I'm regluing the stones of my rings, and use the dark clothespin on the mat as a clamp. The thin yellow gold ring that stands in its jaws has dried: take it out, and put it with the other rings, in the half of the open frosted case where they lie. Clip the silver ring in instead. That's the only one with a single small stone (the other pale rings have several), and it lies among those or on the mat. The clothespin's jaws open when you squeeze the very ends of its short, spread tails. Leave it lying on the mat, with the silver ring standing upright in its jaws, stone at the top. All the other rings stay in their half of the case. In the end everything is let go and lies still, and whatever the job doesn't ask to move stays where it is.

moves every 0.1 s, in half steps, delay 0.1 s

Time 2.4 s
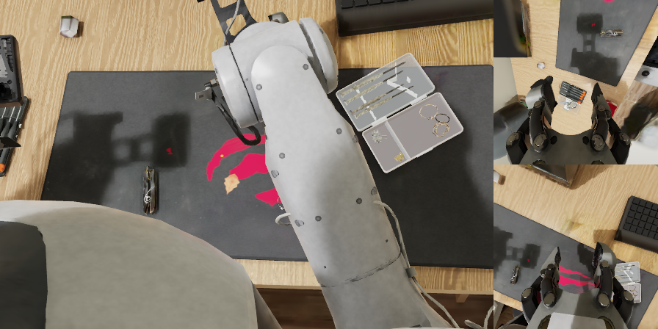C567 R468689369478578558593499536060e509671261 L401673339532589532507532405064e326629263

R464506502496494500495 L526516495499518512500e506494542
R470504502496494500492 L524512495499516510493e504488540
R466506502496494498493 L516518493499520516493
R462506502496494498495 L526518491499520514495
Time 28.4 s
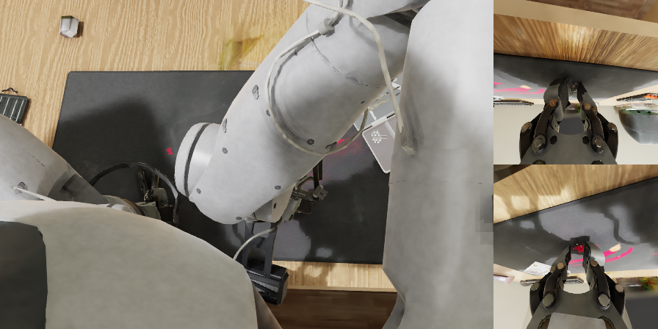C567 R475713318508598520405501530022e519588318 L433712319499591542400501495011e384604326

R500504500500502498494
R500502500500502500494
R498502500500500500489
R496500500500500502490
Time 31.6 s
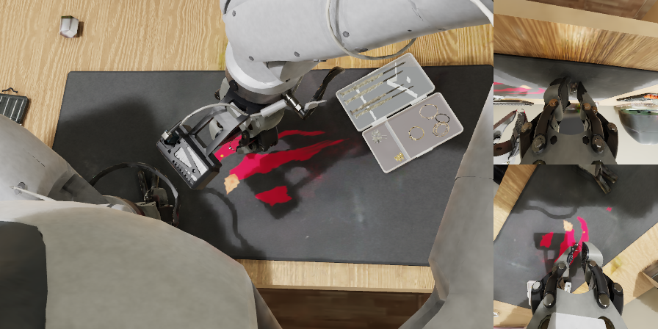C567 R459700335467594489438487578015e536591314 L433712319499591542400501495011e384604326

R449502525481526521500
R443506513483526521500
R436510505483526521500
R431512490483522519500
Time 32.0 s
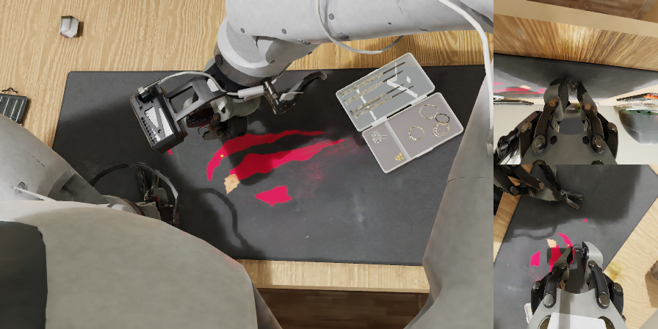C567 R448700340451586485456490589015e534598315 L433712319499591542400501495011e384604326

R433514484485520517500e476532507
R449512485489514513500
R463512484492510508500
R467512484492510506500
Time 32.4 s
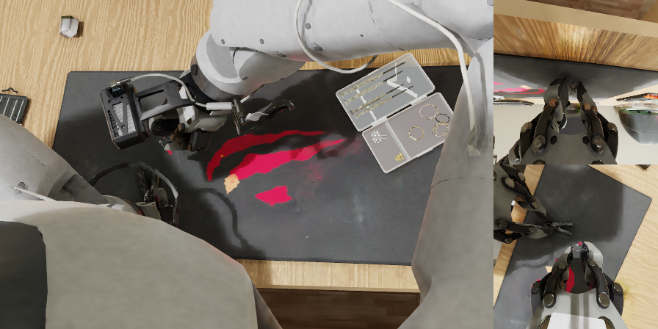C567 R436701338440578485469495595015e530604317 L433712319499591542400501495011e384604326

R469510482494508506500
R473508485496506506500
R479506487496504504500
R483506489496504504500
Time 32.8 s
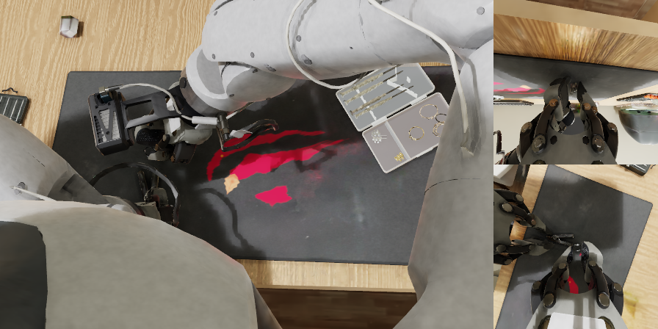C567 R430702336436575486474497597015e529607317 L433712319499591542400501495011e384604326

R486506493
R488506493496504502500
R486504493
R488504495498504502500
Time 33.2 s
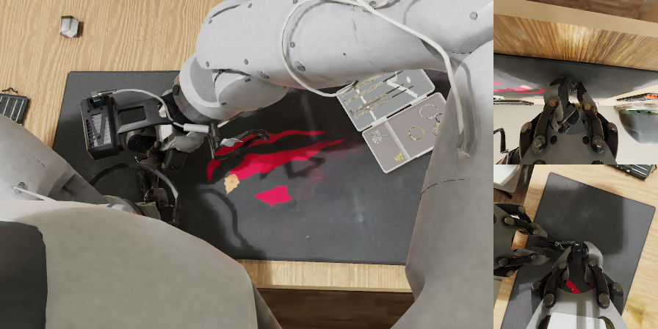C567 R428703335434574485477498597015e528609317 L433712319499591542400501495011e384604326

R492502496
R496502496
hold
hold
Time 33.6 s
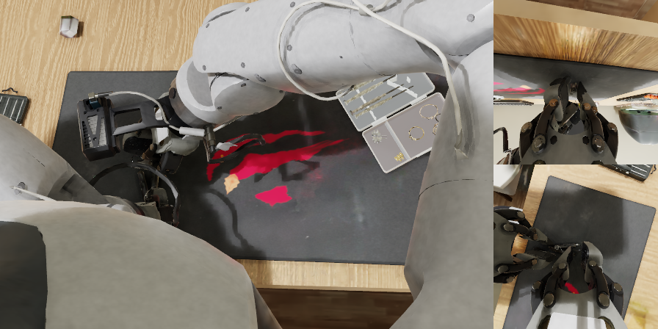C567 R426703334433573486478499598015e528609317 L433712319499591542400501495011e384604326

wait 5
R502508496
R504514492
R503514488
R505514490
R506510494
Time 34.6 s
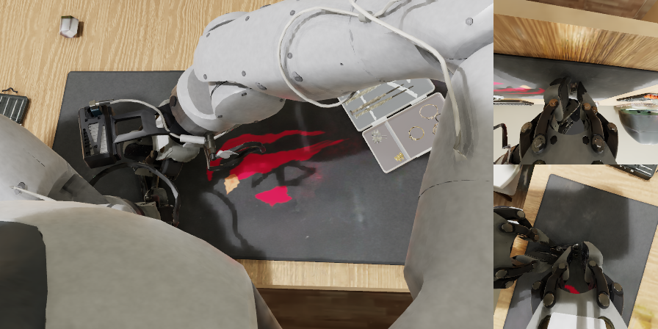C567 R426705332433573486478499598015e528611317 L433712319499591542400501495011e384604326

R504512498
R504514500
R504516502
R502510502
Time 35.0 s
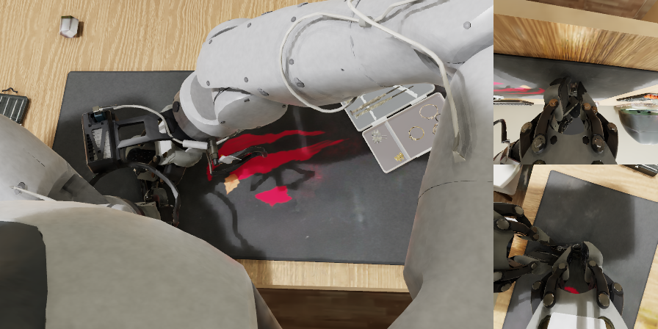C567 R426707332433573486478499598015e527612317 L433712319499591542400501495011e384604326

R502504500
hold
hold
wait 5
L500500500500500500517
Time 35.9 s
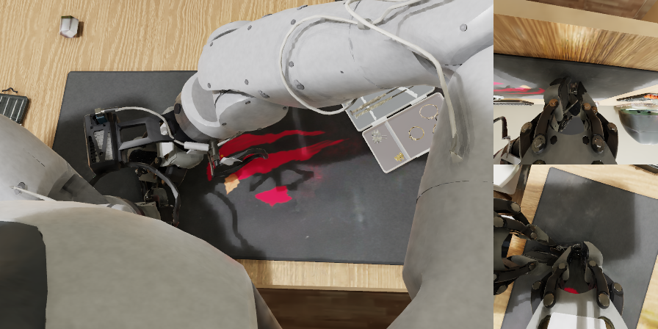C567 R427708332433573486478499598015e527612317 L433712319499591542400501495011e384604326

L500500500500500500517
L500500500500500500512
hold
hold
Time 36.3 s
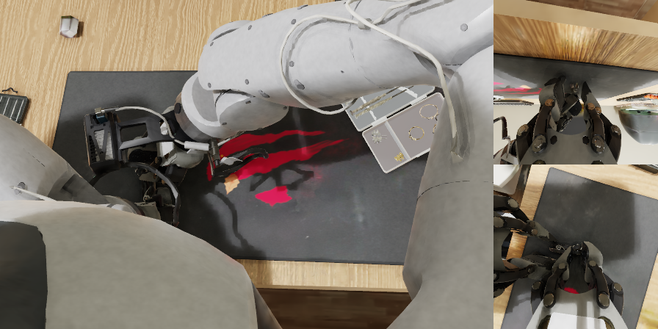C567 R427708332433573486478499598015e527612317 L433712319499591542400501495026e384604326

hold
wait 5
R500500500500500500514
R500500500500500500508
hold
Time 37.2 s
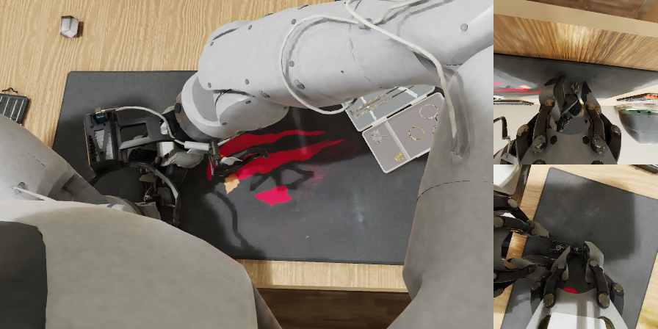C567 R427708332433573486478499598021e527612317 L433712319499591542400501495026e384604326

hold
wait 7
R496500498
R494498496
R494498496500500502494
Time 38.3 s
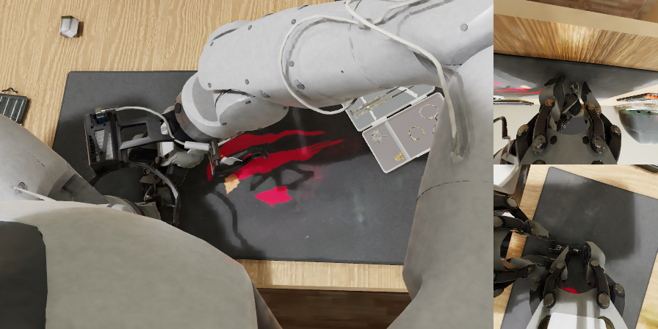C567 R427708332433573486478499598023e527612317 L433712319499591542400501495026e384604326

R496498496500500502494
R496498498498500500488
R498498498498500500491
R498498500500498500494
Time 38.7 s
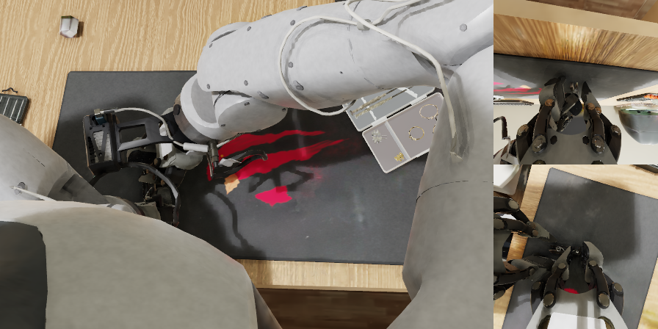C567 R426708332433573486479499598016e527612317 L433712319499591542400501495026e384604326

R498500500500498500494
R498498500500500502494
R498500500500500500504
R500504500
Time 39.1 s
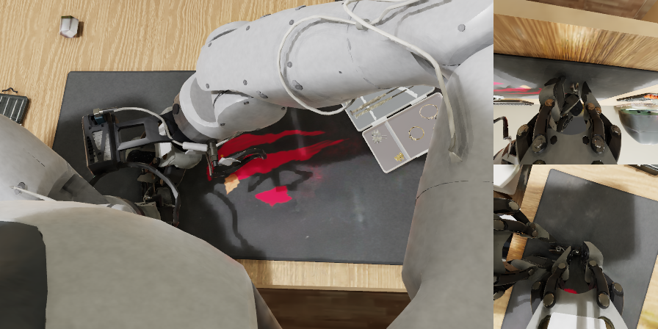C567 R426708332433573486478499598016e527612317 L433712319499591542400501495026e384604326

R500506500500500496500
R500506500
R500504500
hold
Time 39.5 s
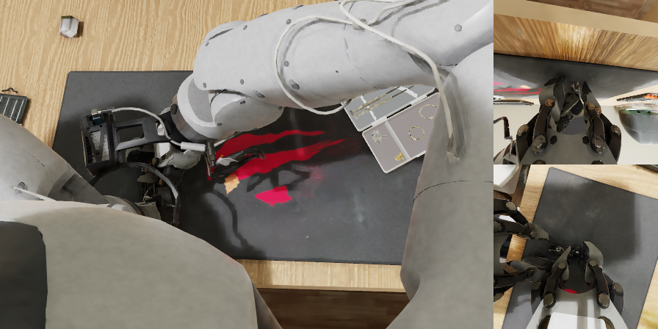C567 R426708332434574486478499598016e526612317 L433712319499591542400501495026e384604326

hold
hold
R500502500502500498514
R500502500502500498509
R502502498500500498505
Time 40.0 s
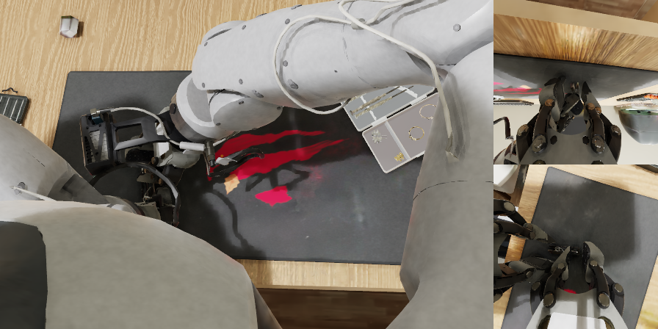C567 R426708332434574487479499598022e526612317 L433712319499591542400501495026e384604326

R502504494
R502504494
R502502496
R504488498 L500484496
